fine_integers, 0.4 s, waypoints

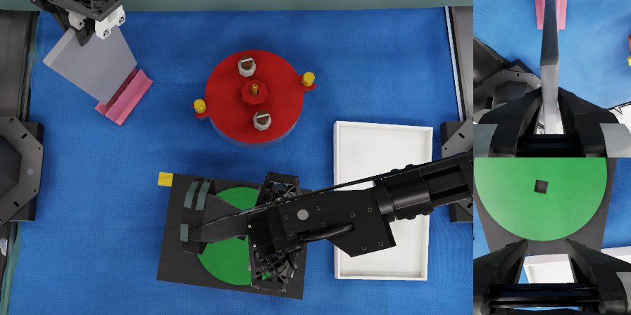R -117 -48 148, 0 1 -100, 99 -14 0, 40. L 160 233 241, -24 15 -96, -55 -83 1, 13. Camera -141 -7 792, 21 2 -98, 1 -100 -2
-11746,-4787,14773,-23639,-20605,-17,4041,16027,23297,24068,-29048,8792,4273,1289

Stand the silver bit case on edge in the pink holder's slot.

-11720,-4785,14752,-23657,-20586,-15,4014,15735,23575,22277,-28886,8711,4534,0
